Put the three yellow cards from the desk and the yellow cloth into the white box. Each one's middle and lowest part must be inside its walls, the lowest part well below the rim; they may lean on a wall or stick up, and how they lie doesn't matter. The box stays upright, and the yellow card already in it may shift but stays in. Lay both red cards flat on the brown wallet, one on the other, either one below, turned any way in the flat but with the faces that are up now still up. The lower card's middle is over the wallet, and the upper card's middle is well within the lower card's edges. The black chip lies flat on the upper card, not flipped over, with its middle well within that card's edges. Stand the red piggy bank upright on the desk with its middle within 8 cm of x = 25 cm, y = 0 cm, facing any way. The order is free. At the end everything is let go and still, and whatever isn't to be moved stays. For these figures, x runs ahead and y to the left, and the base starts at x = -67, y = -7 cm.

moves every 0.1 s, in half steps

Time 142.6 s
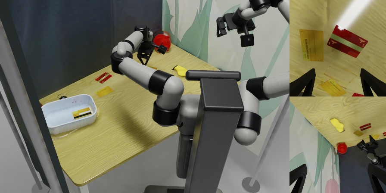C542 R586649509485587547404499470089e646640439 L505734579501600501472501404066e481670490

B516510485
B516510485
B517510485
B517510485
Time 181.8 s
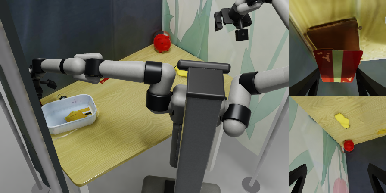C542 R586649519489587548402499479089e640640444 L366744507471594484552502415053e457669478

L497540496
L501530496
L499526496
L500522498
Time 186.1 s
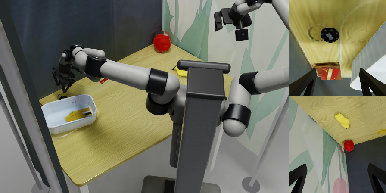C542 R586649519489587548402499479089e639640444 L401737527473594478565502424063e461657467

L564506554500492498500
L566508555500494498500
L568510553500494498500
L568512549499494496500
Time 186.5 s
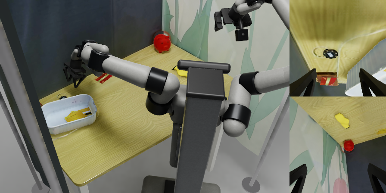C542 R586649519489587548402499479089e639640444 L413737537474594477569502428063e464657474

L566510549499494496500
L566510549500494498500
L568512549500492498500
L568512551499494496500
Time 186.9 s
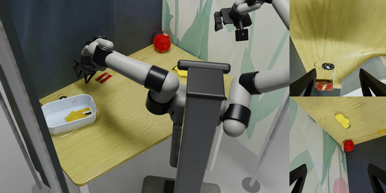C542 R586649519489587548402499479089e639640444 L425739546475594476573502432063e467657482

L566512551499494496500
L561510548500492498500
L559508548500490498500
L562510550500492498500
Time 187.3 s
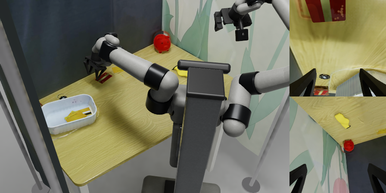C542 R586649519489587548402499479089e639640444 L436740556477594475576502435063e471659492

L558512552500492498500e524522553
L554514553500492498500e528526555
L527510533
L520520525498496500500
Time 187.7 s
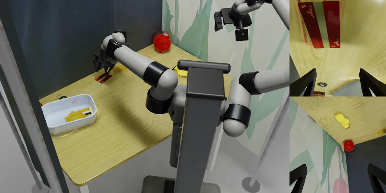C542 R586649519489587548402499479089e639640444 L445742564478594474578501438063e476662500

L518524528
L518528528500496500500
L519520520
L505518507
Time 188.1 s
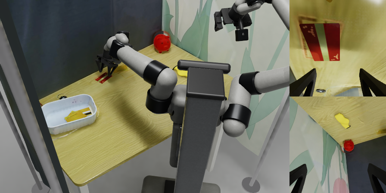C542 R586649519489587548402499479089e639640444 L449747568479594473580500440063e479666505

L498518502
L496522501
L498520500
L498516502
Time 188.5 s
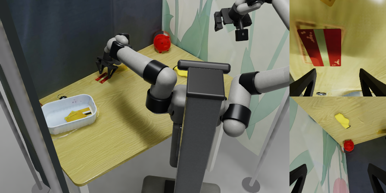C542 R586649519489587548402499479089e639640444 L448750568478594473579501439063e479668506

L500512502
L500512500
L502512502
L502514502
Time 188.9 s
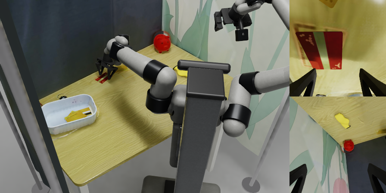C542 R586649519489587548402499479089e639640444 L448752568478594474580501440063e478669507

L500510500
L502506500
hold
hold
hold
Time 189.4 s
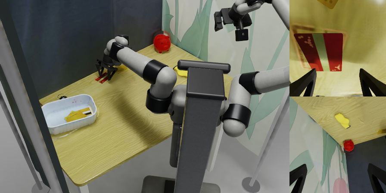C542 R586649519489587548402499479089e639640444 L448753568479594473580501440063e478670507

hold
hold
hold
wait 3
L514498500495498495500
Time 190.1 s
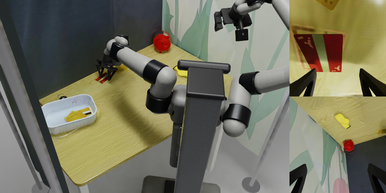C542 R586649519489587548402499479089e639640444 L448753568480594473581500441063e479670507

L526496498490496489500
L522504499493498491500
L506510503
L498512500
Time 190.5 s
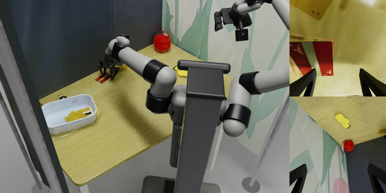C542 R586649519489587548402499479089e639640444 L451754568485594469582494443063e480671509

L498512500
L500508502
L500508502
L500506502
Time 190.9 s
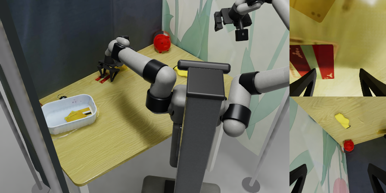C542 R586649519489587548402499479089e639640444 L451755568485594469582495443063e480672509

L500508502
L507508495
L517508490
L524506484
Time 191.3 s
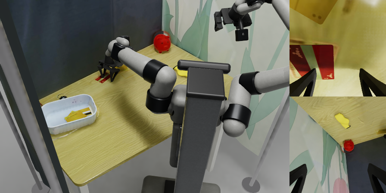C542 R586649519489587548402499479089e639640444 L452756568483594471582497443063e480671508

L525506480
L518490485
L511472490
L494474503500502500500
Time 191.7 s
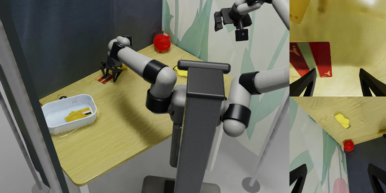C542 R586649519489587548402499479089e639640444 L455755566485594469582495442063e479670507

L480482515
L476492514503502504500
L485496506
L493498509
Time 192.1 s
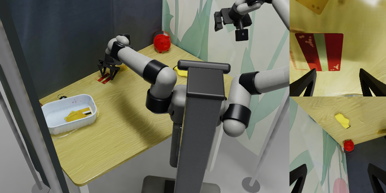C542 R586649519489587548402499479089e639640444 L451752567483594471582497443063e479669507

L490496512500504502500
L489496508
L491498507500502502500
L491498507
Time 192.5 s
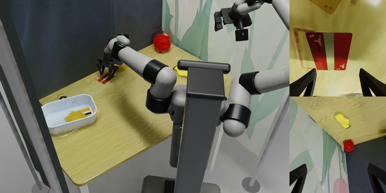C542 R586649519489587548402499479089e639640444 L449751569482594472582498443063e480670508

L491498507500502502500
L491498507
L497498506
hold
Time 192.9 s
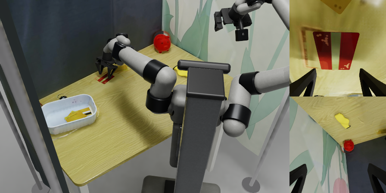C542 R586649519489587548402499479089e639640444 L448751570481594472582500443063e481671509

hold
hold
hold
hold
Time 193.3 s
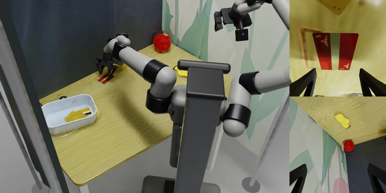C542 R586649519489587548402499479089e639640444 L448751570481594472582499443063e481671509

L499498504500506502500
L497498510501508504500
L499512508501506504500
L501528506
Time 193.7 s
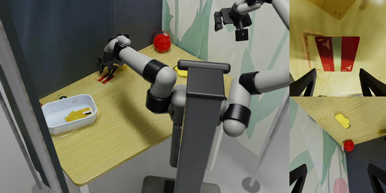C542 R586649519489587548402499479089e639640444 L448752571479594473580500440063e481671509

L498528500
L498518498
L500508500
L500506502
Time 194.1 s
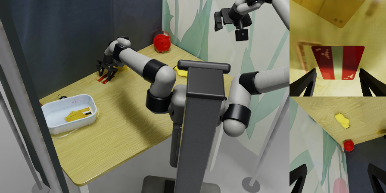C542 R586649519489587548402499479089e639640444 L447756571478594472580501440063e481673510

L502506502
L502508502
L502508500
L502510500
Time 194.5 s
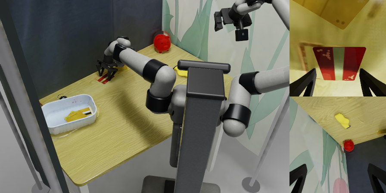C542 R586649519489587548402499479089e639640444 L447756571478594473580501440063e481674511

L504510499500500500477
L504508499500500500477
L498504500502502502487
L498504500502502502487
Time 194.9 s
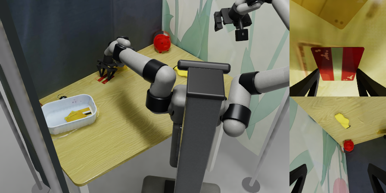C542 R586649519489587548402499479089e639640444 L448756571479594473580501440053e481674510

L500504500500502500487
L500498500
L500490498
L502462498
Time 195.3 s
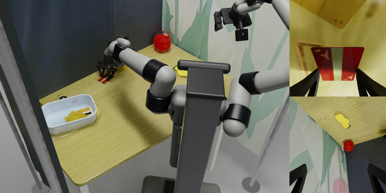C542 R586649519489587548402499479089e639640444 L448756571479594473580500440053e481673510

L501438496
L504420501
L500420498
L500452498
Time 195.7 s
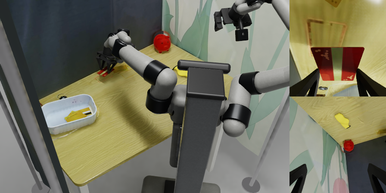C542 R586649519489587548402499479089e639640444 L449742571479594473580500440053e481666507

L498482500
hold
L499502496
hold
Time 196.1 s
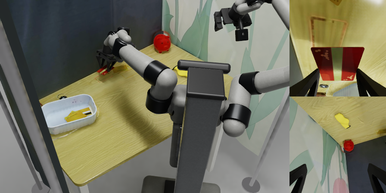C542 R586649519489587548402499479089e639640444 L449741571479594473580501440053e481665506

hold
L482498474500502502490
L467496452500506500490
L450490444502504500490
L446486447502502500490
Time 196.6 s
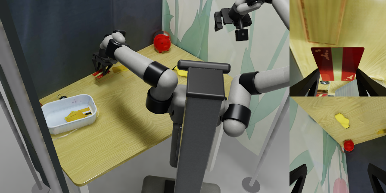C542 R586649519489587548402499479089e639640444 L442741562477594473577500436053e475662499

L449490451502504500490
L449492455502506500490
L445492457502506500490
L443490457502506500490
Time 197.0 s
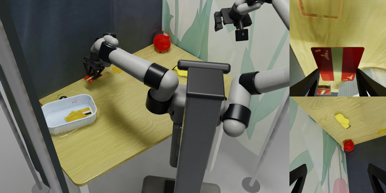C542 R586649519489587548402499479089e639640444 L432740553477594474574500433053e469659490

L443490457502506500490
L442490458502506502490
L442490458502506502490
L443492457502508500490
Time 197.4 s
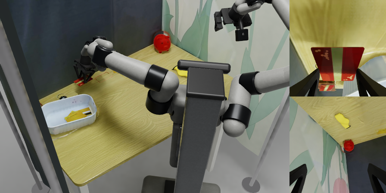C542 R586649519489587548402499479089e639640444 L421739544476594475571500429053e465658481

L443490457502508500490
L442490458502506502490
L442490460502506502490
L442490458502506502490
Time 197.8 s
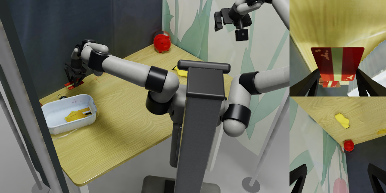C542 R586649519489587548402499479089e639640444 L411738536475594477566499425053e463658474

L439490456502504502490
L435488453502504502490
L437490454502504502490
L437490456502504502490
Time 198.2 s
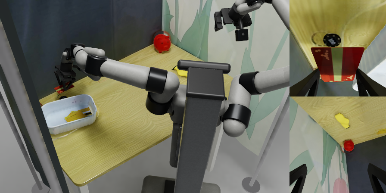C542 R586649519489587548402499479089e639640444 L400737528474594478562499422053e461658468

L437492454502506502490
L437492454502506502490
L437496454502504502490
L437496456502504502490
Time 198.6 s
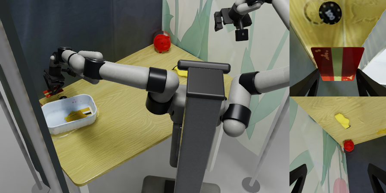C542 R586649519489587548402499479089e639640444 L388736519473594480558500419053e460659465

L438496460500504502490
L434496461500504502490
L432498463500506502490
L432502463500506502490
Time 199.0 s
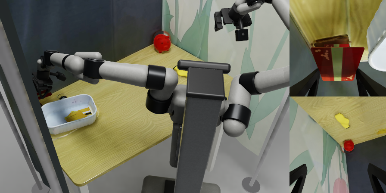C542 R586649519489587548402499479089e639640444 L378735513471594481554500416053e459661467

L437514467500504502490
L443526470500504502490
L464550487
L475564493502504500490
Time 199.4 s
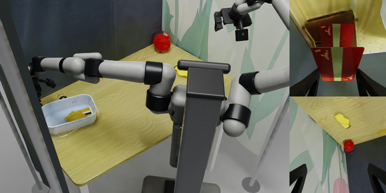C542 R586649519489587548402499479089e639640444 L365741506469594483552501414053e457668476

L490558499
L496542501
L499524504
L499514506
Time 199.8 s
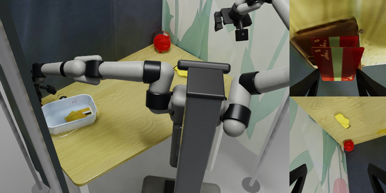C542 R586649519489587548402499479089e639640444 L364749505470594482551500414053e456673481

L499508506
L499506508
L499502508502498500514
L499496508502498500510
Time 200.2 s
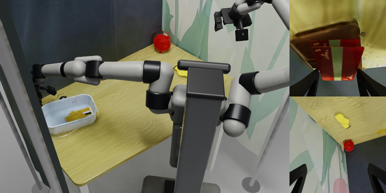C542 R586649519489587548402499479089e639640444 L364750505470594482551500414059e456674481

L499488508502498500507
L501480506
L501460508e499470476
L503442506
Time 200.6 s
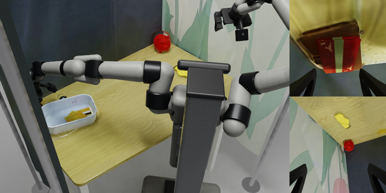C542 R586649519489587548402499479089e639640444 L365747506471594482550499414063e456672480

L506430499
L509428495
L508454503
L503482506
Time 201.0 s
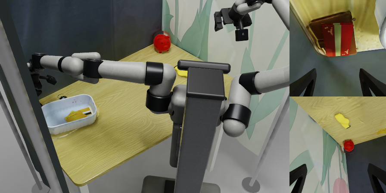C542 R586649519489587548402499479089e639640444 L367735507470594483551501414063e457664472

hold
hold
hold
hold
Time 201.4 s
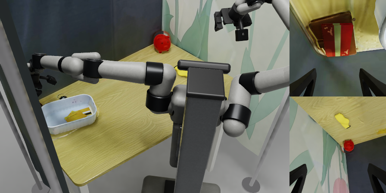C542 R586649519489587548402499479089e639640444 L367735507470594483551501414063e457664472

hold
hold
L523498509502500502493
L547500520502498500493
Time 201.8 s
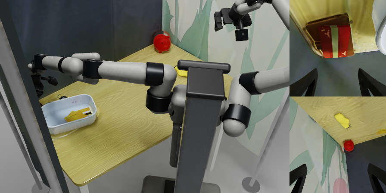C542 R586649519489587548402499479089e639640444 L370736507470594482552500414057e457663469

L561494534504498499500
L559492534
L559496532502496500500
L555494535
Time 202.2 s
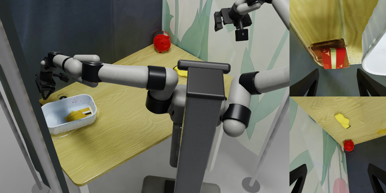C542 R586649519489587548402499479089e639640444 L382736513470594482554501416055e458660461

L552496541502496500500
L551496545
L545498550502496500500
L549502564
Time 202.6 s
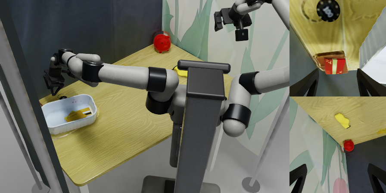C542 R586649519489587548402499479089e639640444 L390736520470593481557502418055e459659461

L545504560
L538506551500498498500
L530506542
L520506525
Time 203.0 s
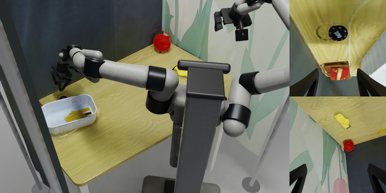C542 R586649519489587548402499479089e639640444 L397737529470593481557502418055e459659467

L510512513
L505518503
L502520502
L501516504
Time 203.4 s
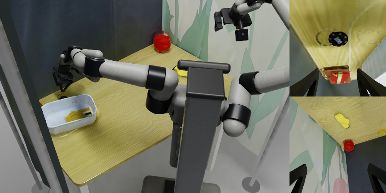C542 R586649519489587548402499479089e639640444 L397740529470593480557501418055e459660468

L501514504
L503512506
L503510508
L503510506
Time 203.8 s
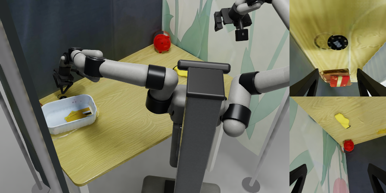C542 R586649519489587548402499479089e639640444 L397743529471593480557501418055e459660469

L503512506
L501508506
L503504506
L501500506
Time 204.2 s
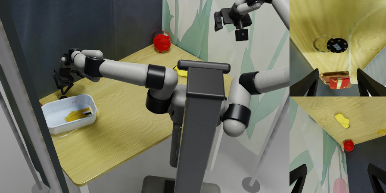C542 R586649519489587548402499479089e639640444 L397744529471593480557500418055e459661470

L501498506
L501498506
L501498506
L501498504
hold
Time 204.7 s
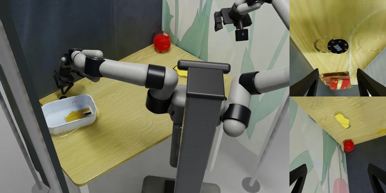C542 R586649519489587548402499479089e639640444 L398744530471594481557501418055e459661471

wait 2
L498526500502498498500
L498554500
L501562496
L506550497
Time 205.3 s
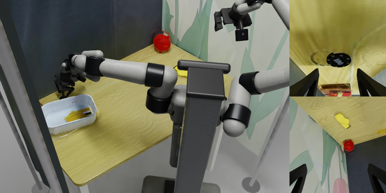C542 R586649519489587548402499479089e639640444 L397753530472594481558501419055e459663474

L502528500
L500516500
L500510500
L502508500
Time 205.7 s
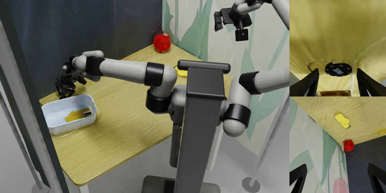C542 R586649519489587548402499479089e639640444 L397756530472594481558501419055e459665476

L500506502
L500506502
L502508502
L502510502
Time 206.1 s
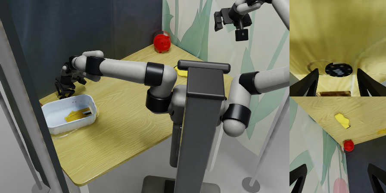C542 R586649519489587548402499479089e639640444 L397756530472594481559501419056e459665476

L502510502500502498474
L502508502500502498474
L502502502502504502485
L506502499500504500493
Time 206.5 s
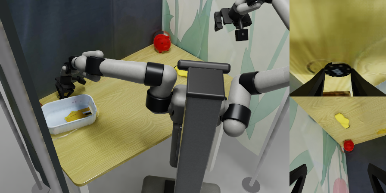C542 R586649519489587548402499479089e639640444 L397756530472594481559501420038e459665476

L504502499500504500493
L506502499498502498493
L504494499
L504486499
L504462497
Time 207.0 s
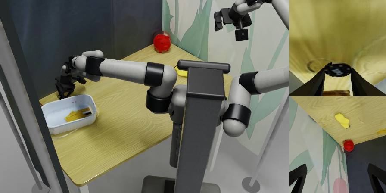C542 R586649519489587548402499479089e639640444 L397756530473594481559501420038e459664475

L502438500
L500426498
L499426494
L501456496
